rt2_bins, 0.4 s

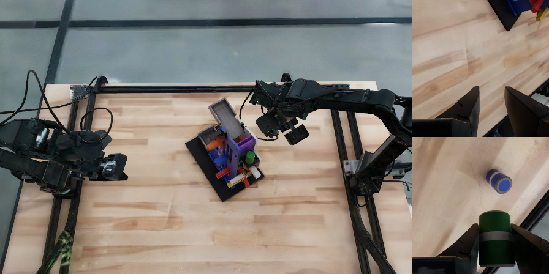R 198 -209 116, 36 -3 -93, 81 50 30, 26. L -35 237 221, -9 -59 -80, -21 -78 59, 22. Camera -310 11 1041, 43 1 -90, 0 -100 -1

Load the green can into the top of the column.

0 121 169 169 179 151 128 255 128 128 128 128 128 128 190
